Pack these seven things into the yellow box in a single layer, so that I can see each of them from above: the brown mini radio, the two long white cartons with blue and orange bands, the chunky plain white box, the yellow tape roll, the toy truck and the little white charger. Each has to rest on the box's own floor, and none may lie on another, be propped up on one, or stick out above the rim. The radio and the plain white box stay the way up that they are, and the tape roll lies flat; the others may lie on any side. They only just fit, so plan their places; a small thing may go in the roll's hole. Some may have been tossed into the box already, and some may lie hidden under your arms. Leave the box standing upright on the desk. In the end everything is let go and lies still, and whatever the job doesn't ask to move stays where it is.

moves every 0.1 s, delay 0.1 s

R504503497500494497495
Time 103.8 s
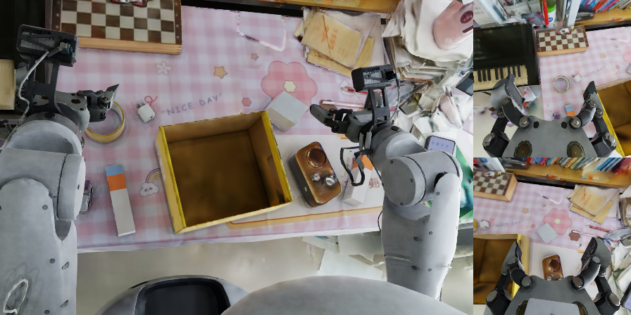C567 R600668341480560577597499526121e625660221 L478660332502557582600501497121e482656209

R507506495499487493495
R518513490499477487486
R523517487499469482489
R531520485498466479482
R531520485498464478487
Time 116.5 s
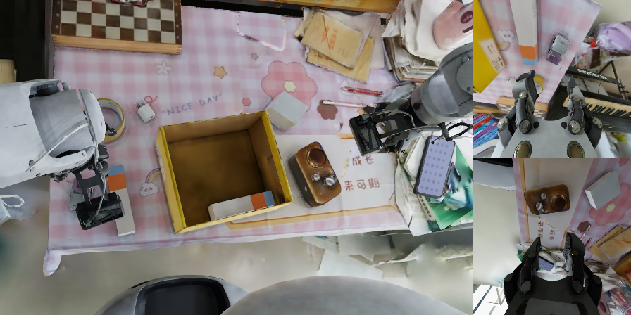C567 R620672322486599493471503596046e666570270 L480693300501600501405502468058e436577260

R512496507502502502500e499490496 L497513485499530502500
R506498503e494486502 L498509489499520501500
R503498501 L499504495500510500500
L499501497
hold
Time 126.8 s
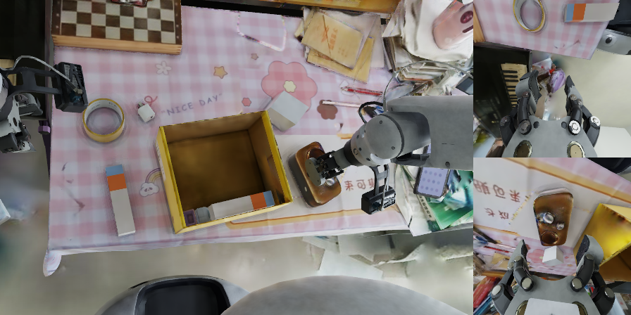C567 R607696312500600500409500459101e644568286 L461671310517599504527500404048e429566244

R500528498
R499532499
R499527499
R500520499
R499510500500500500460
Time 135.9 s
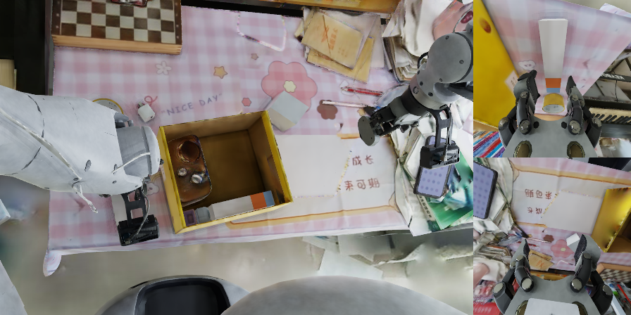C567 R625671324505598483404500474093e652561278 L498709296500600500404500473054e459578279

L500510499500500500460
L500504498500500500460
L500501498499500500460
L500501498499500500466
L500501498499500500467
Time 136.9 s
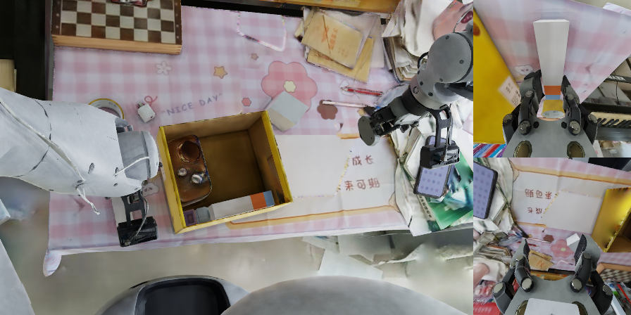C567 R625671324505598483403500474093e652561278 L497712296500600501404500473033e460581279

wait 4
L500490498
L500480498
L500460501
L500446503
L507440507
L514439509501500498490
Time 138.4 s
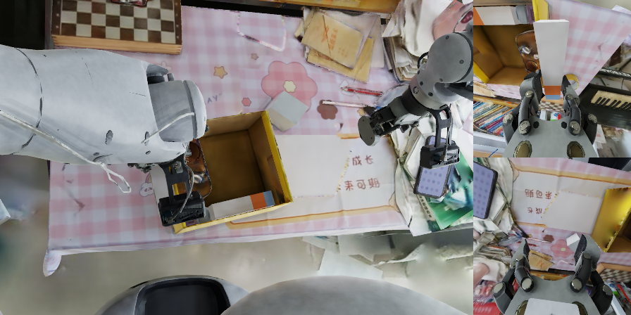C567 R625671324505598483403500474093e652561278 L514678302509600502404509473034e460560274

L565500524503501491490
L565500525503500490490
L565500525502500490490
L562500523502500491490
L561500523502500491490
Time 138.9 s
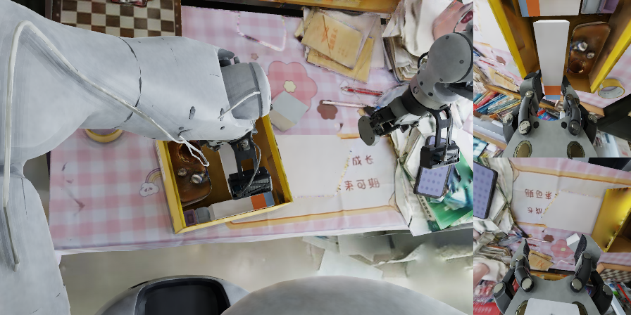C567 R625671324505598483403500474093e652561278 L549679316526596507407527475034e476569283

L546500516502500493490
L532500511501500495490
L515500506
L506499503
L501498501
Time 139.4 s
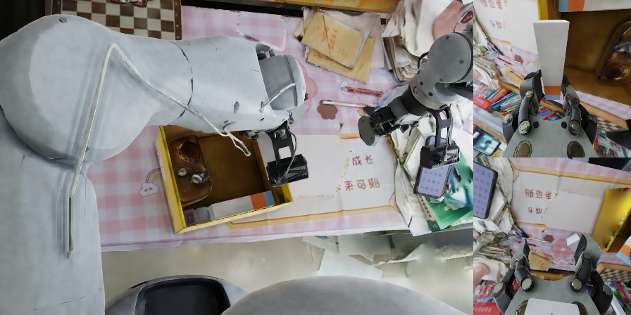C567 R625671324505598483403500474093e652561278 L566679322534593509410536475034e486576286

L501498501
L501498501
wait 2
L500510500501500500490
L501521500502500500490
L499535497
L499542497
L498543498
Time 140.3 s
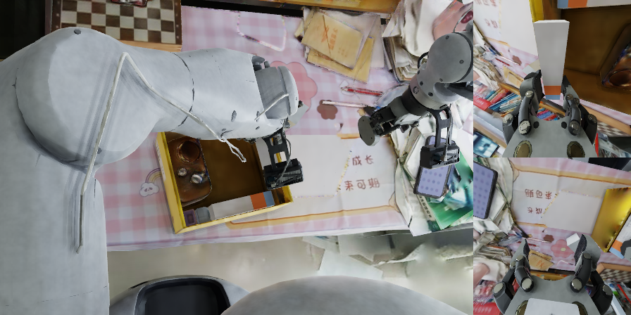C567 R625671324505598483403500474093e652561278 L567688323535593511410537476034e488581286

L499540498
L498532498
L498525497
L499520499
L499519498e502518498
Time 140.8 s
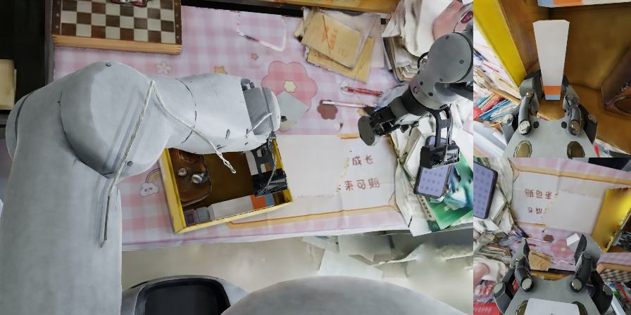C567 R625671324505598483403500474093e652561278 L566703323535593511410537476034e492592286

L499518498e501518498
L500517498
L500510500
L500505498
L499502499
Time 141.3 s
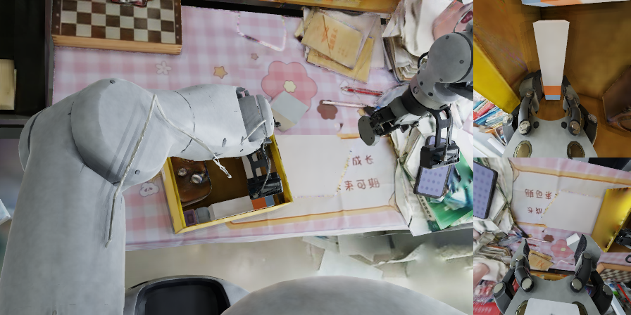C567 R625671324505598483403500474093e652561278 L566710323535593511410536476034e493598285

L499502499
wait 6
L500501500
L500501500500500500516
L500501500500500500516
L500501500500500500514
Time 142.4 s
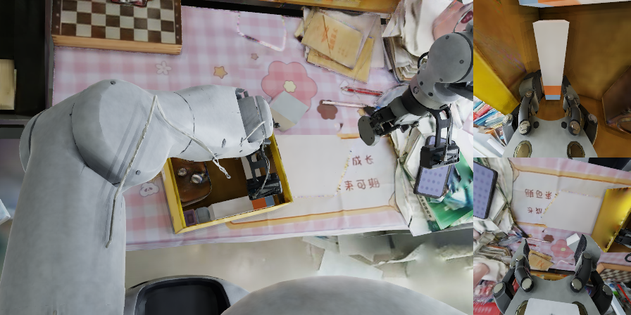C567 R625671324505598483403500474093e652561278 L566711322535593510410536476040e493599285

hold
hold
hold
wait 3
L500496500
L500492500
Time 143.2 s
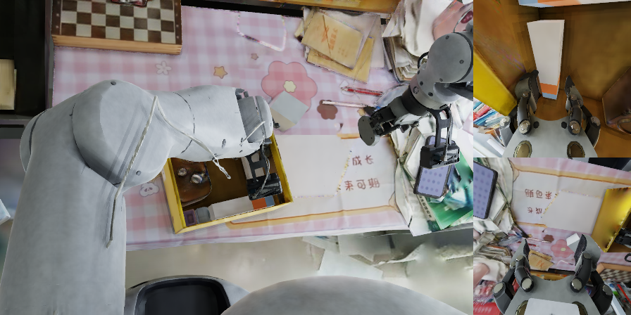C567 R625671324505598483403500474093e652561278 L566711322535593510410536476048e493598285

L500483500
L500476501
L500472502
L500471502
L491460502498495499500
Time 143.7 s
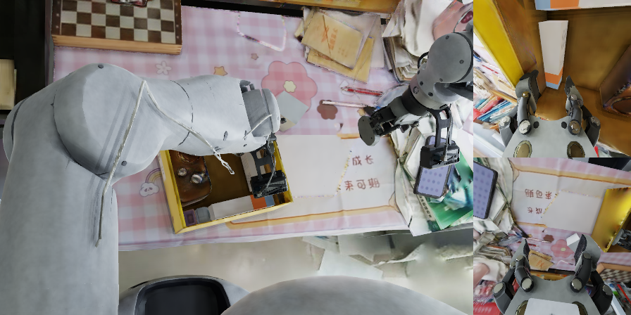C567 R625671324505598483403500474093e652561278 L566702322534593510410536476048e489592286

L482449503496491499500
L462455507493482497500
L448468506489475496500e441489488
L435484505486470496500e438499483
L436491504486469495500
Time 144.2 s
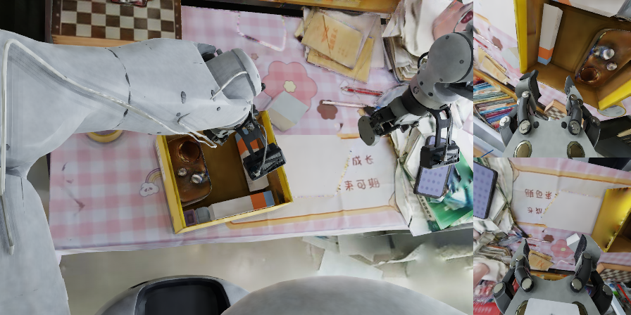C567 R625671324505598483403500474093e652561278 L551685323534594508419533451048e473582284

L433497503486469496494
L433497504486469496494
L432497504485469496495
L431497505485469496500
L433503507487470497500
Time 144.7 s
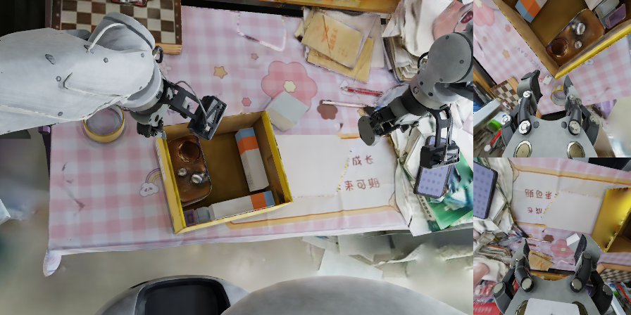C567 R625671324505598483403500474093e652561278 L515682324539592503467517407043e448583272

L436509506488471497500
L451526503490478498500
L463539502493484499500
L483538499496492499500
L493531499498497500500
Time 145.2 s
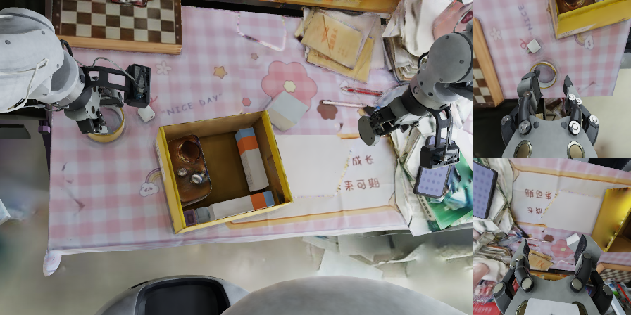C567 R625671324505598483403500474093e652561278 L491693326542591503505501400042e441587266

L500516499
L500505499
hold
hold
L501508501
L501518501
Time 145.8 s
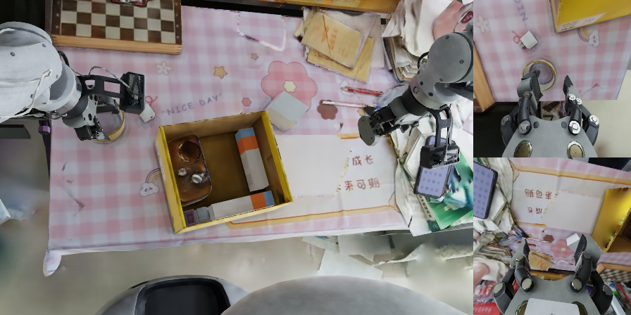C567 R625671324505598483403500474093e652561278 L490699326542591503507500400042e443592267

L501527499
L500531498
L500526498
L499520498
L500510500500500500460
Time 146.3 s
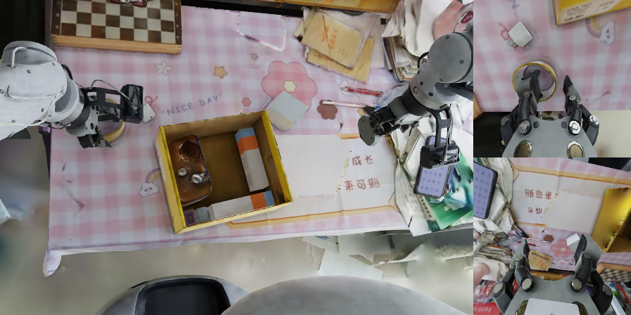C567 R625671324505598483403500474093e652561278 L490711326542591503507500400042e447599269

L500504500499500500460
L500500500500500500470
L500500500500500500482
L500500499500500500482
L500500500500500500482
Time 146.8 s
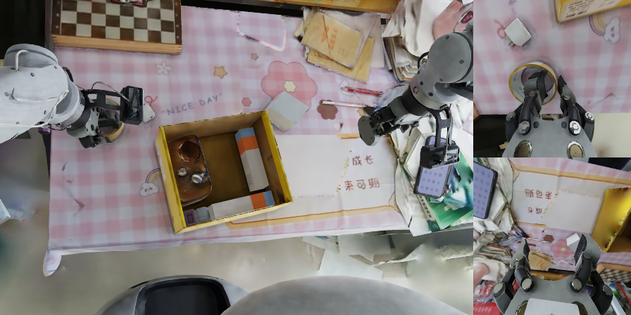C567 R625671324505598483403500474093e652561278 L490713326542591503507500400019e448600270

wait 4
L500490500
L500481500
L500462501
L501449502
L506441503
L511440502
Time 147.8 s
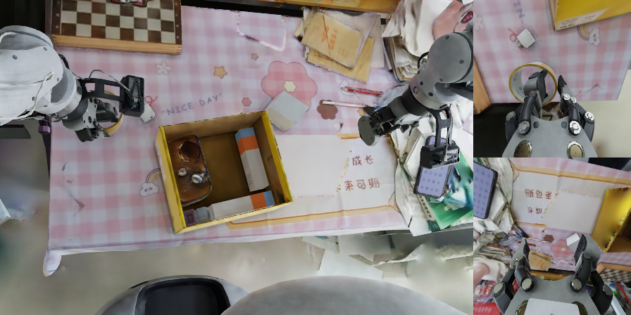C567 R625671324505598483403500474093e652561278 L490698325541591502507499400019e443591267

L529450497501498499490
L544460495501496499490
L557477488500497499490
L562489489500497500490
L566497485499497500490
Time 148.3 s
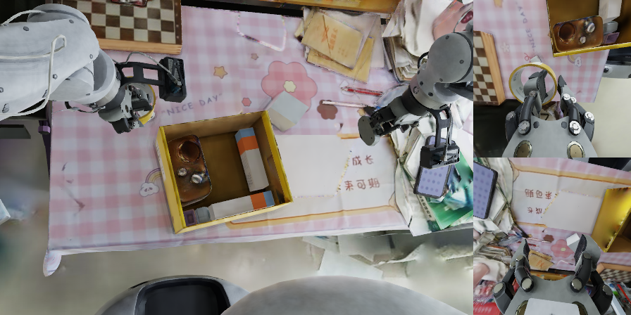C567 R625671324505598483403500474093e652561278 L505680324541591506514500401018e441580265

L565498486500497499490e520511518
L566498485500497499490e522516518
L566499484499496499490
L564499484499497499490
L559501486500498499490
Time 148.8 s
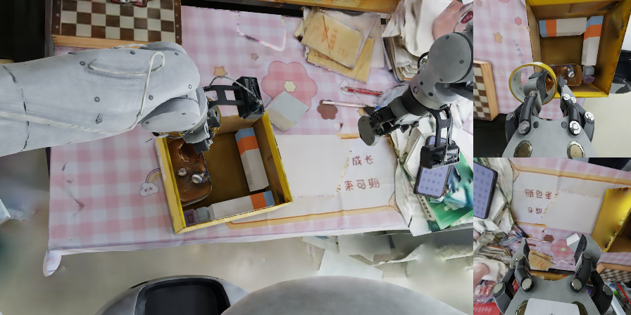C567 R625671324505598483403500474093e652561278 L537679318540591510523500403018e452584275

L544503490500498499490
L530504493e517515507
L513503498e507512503
L506500498
hold
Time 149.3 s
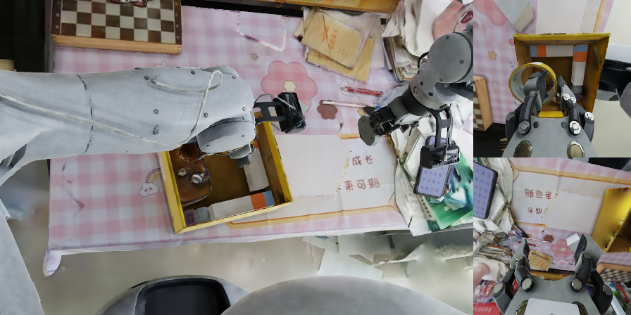C567 R625671324505598483403500474093e652561278 L556681314541591511526500403018e464590281

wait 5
L502510501499500501490
L503521501
L502534499
L500542497
L499543497
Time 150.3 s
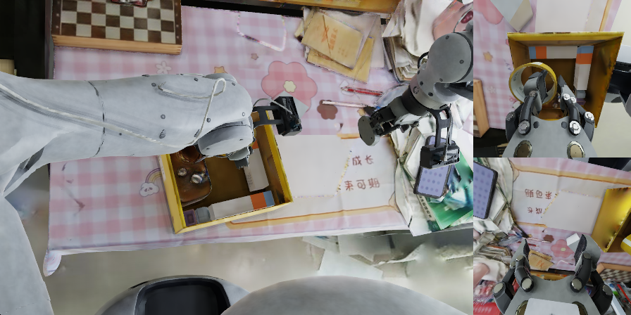C567 R625671324505598483403500474093e652561278 L557689315541591511526500403018e466594281

L499541497e508529497
L499531498e506524496
L501524497
L502518499
L500519498
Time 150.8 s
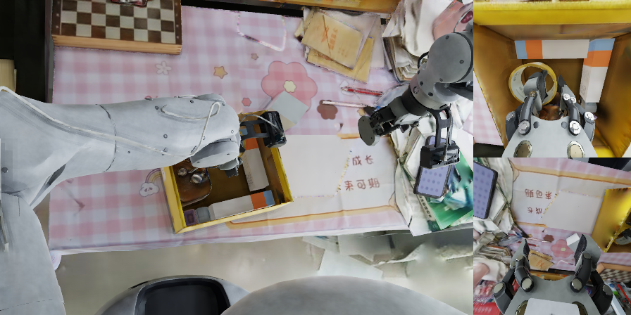C567 R625671324505598483403500474093e652561278 L557705315540591510526499404018e470605281

L499518498
L500517498
L500511498
L500505498
hold
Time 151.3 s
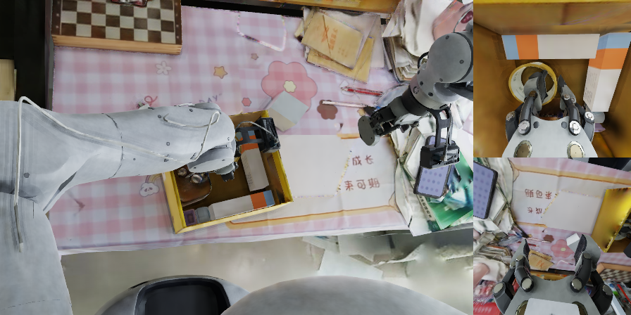C567 R625671324505598483403500474093e652561278 L556711314540591510526499404018e472609280

hold
hold
L500501500500501500514
L500500500500501500511
L500500500500500500509
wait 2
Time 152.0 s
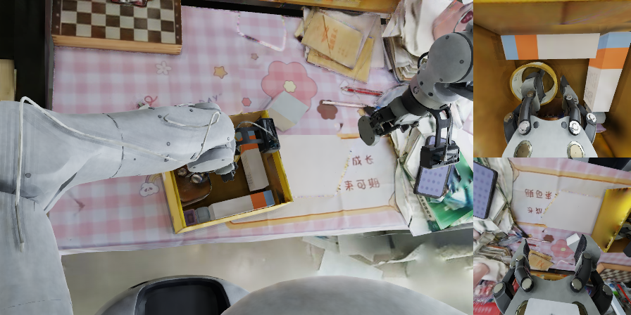C567 R625671324505598483403500474093e652561278 L556712314540591510526499403028e472609280

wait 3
R497502502501507500500 L500490500
R493504505501514499500 L500480500
R487509510501525498500 L492462502
R482513513502534498500 L485450502500500501500
R479515514502538497496 L469451504501499502500
R478515515501540497500 L457458503501500503500e458478485
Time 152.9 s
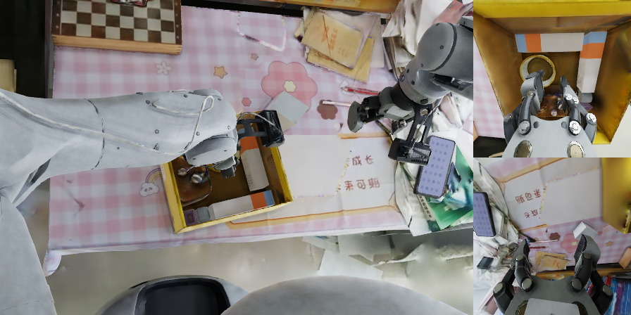C567 R620674329501599485402503518093e650566282 L552697313539592509525498403028e464600279

R477515515501539498495 L443471501500500504500e454485478
R478515513502537498500 L440478501500499503500
R481514511501534498500e477498513 L436483500499498504500
R485512512501533496500e474495514 L436485500499499505500
R485512514502535495500e472497513 L435485500500499505500
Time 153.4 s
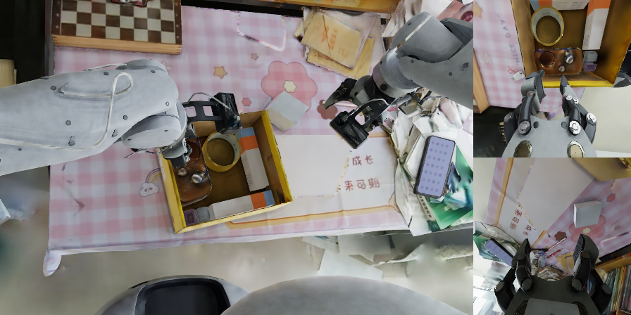C567 R610680335495599488429505570088e647573286 L527685312533594507525499403028e446591270

R483513514502536495500 L435484500500499505500e467494464
R482515514501540495495e466500514 L435484500500499505500e470497463
R480516515501543495495e465503514 L437484501500498504500
R479517516501546495500e466508513 L436485500499499504500
R478517516501547495500 L435484501500499504500
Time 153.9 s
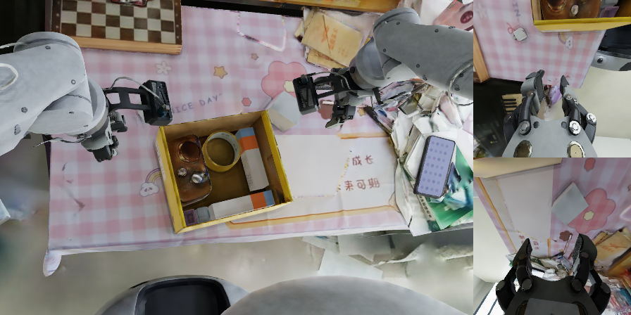C567 R601685342494600495483504598084e635572292 L494678311525597505525499403028e431586253

R479517515501543495500 L436485501500498505500
R479516513501538495500 L438486501500498505500
R483512509501527497500e490521505 L454489501500498503500e492501480
R486508506501518499500e496518503 L467492501500498502500e494503485
R493505502500510500500 L485496501
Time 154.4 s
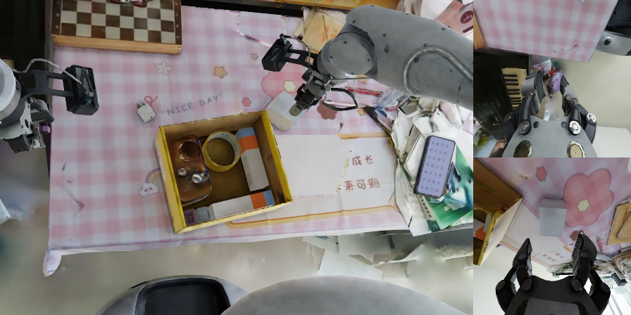C567 R591693350500600500556500583083e623580296 L464671310517598504525499403028e424584239

R498502500 L494499502
hold
hold
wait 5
R499509500
R499518500500499500500
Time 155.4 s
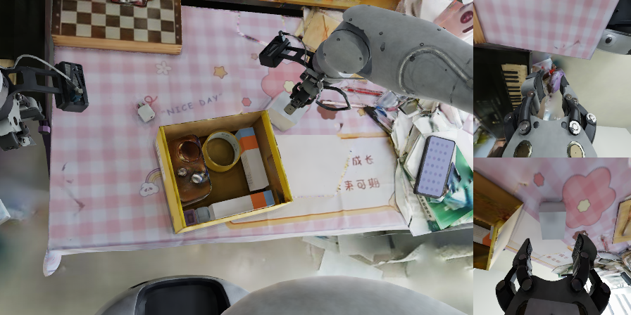C567 R590694350500600500560500580083e622583297 L462670310517598504526500403028e424584238

R499527499
R500531499
R501527498
R501520498
R501510499500499500460
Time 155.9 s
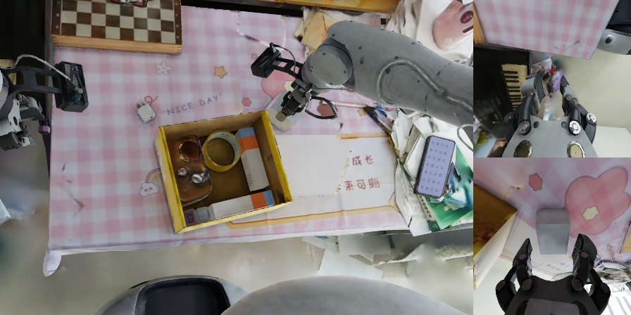C567 R590705350500600500560500580083e619591297 L462670310517598504526500403028e424584238

R500504499500499500460e503505499
R500501500500500500460
R500500500500501501460
R501500500500500501460
R500500500500500500460
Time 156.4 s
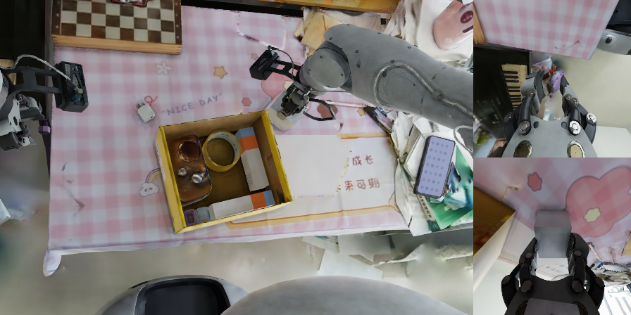C567 R590707350500600500560500580058e620593297 L462670310517598504526500403028e424584238

R500500500
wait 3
R500489500
R500478500
R500456502
R500441503
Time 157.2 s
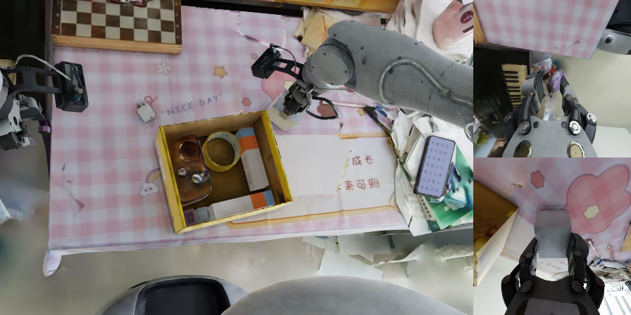C567 R590704349500600500559500581058e621591297 L462670310517598504526500403028e424584238

R498433502501499501490
R496433500501498501490e524465489
R485444483501489501490e523470488
R472456468501481502490
R463478451500473501490
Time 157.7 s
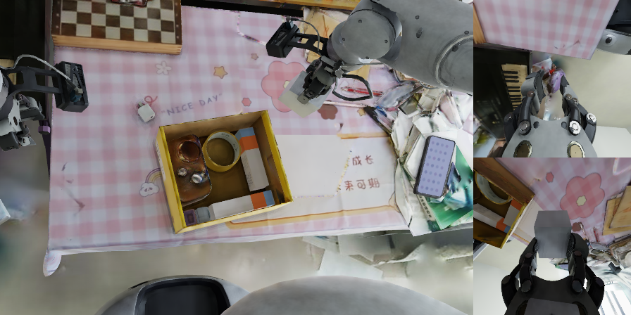C567 R586674344500600500551500586058e630572293 L462670310517598504526500403028e424584238

R460494447501470500490
R458505442500469500490
R457506442499468500490e489502503
R459506444499470500490e487506505
R460508446499472501490
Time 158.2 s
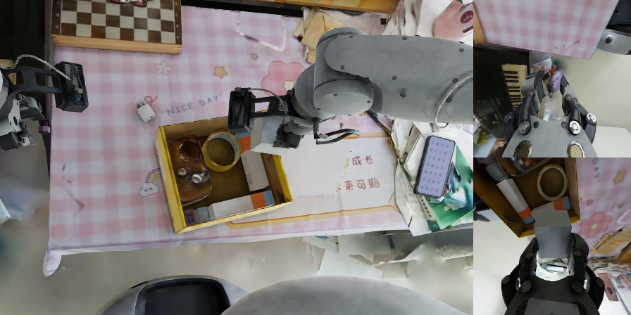C567 R567672318500600501501499600058e627566292 L462670310517598504526500403028e424584238

R471506459499479500490
R481504472499486500490
R491501488500493500490
R496500495
hold
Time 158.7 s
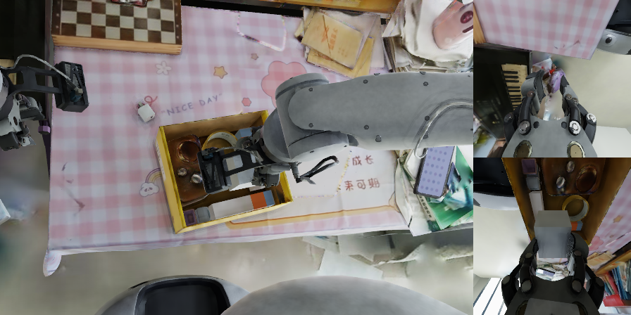C567 R556675304500600500474500597058e621567293 L462670310517598504526500403028e424584238

hold
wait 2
R500510500
R500521500501499499490
R501534498
R500540498
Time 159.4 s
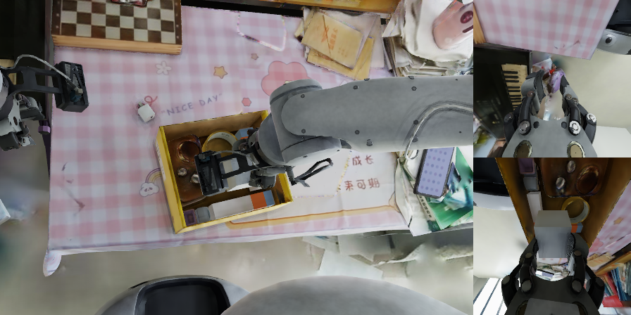C567 R556680304500600501473499596058e619570294 L462670310517598504526500403028e424584238

R501541498e495532507
R501538498e497533506
R500530497
R500523498
R500519499
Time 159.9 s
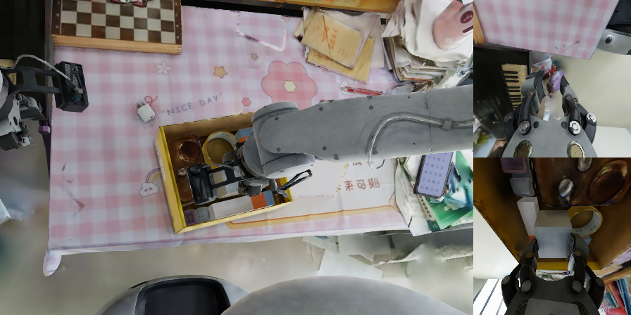C567 R556697304501600501473499596058e616583297 L462670310517598504526500403028e424584238

R501519499
R501517499
R501516499
R500510500
R500504500
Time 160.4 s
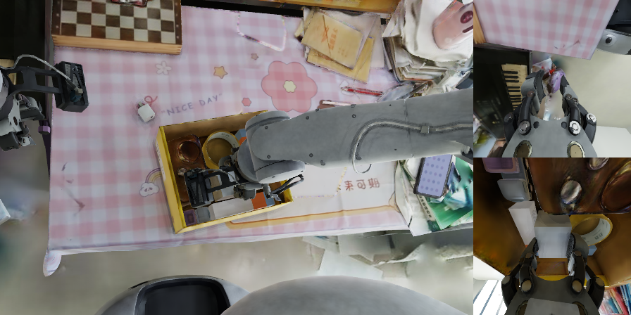C567 R556704303501600501473500596058e614588298 L462670310517598504526500403028e424584238

hold
hold
hold
R500500500500500500514 L504503502500495500500
R500500500500500500511 L508505505499490501500
R500500500500500500510 L519511509497482501500
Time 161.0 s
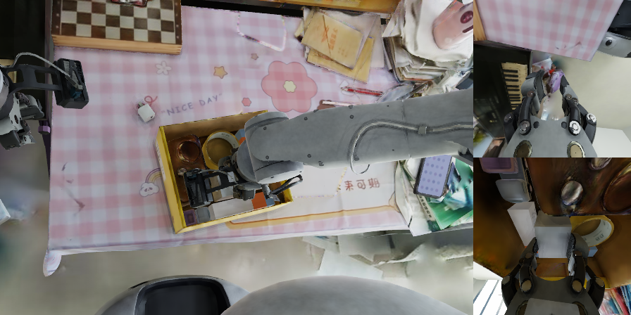C567 R556705303501600500473500596063e613588298 L462671311516598505532500405028e424584239

L526516514497475501500
R501490500 L531521516496469501508
R501479500 L533522518496466501508
R508461504500500501500 L535523518495465501510
R515449506 L536523520495465501505
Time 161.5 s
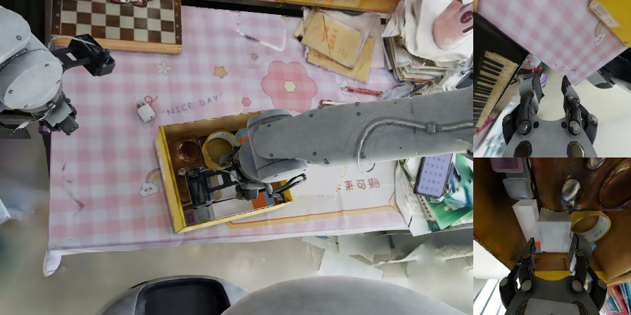C567 R557700303501600500473500596068e616585297 L475679320511599508577497436036e431588252

R533451513500501503500e552472488 L537523520495464501507e528527532
R546460517500500505500e565480481 L538523520496464501505e531531529
R559473520499502505500 L540524519496464500506
R562481520499502505500 L540523520496464500500
R565485521499502504500 L537522520496465500500
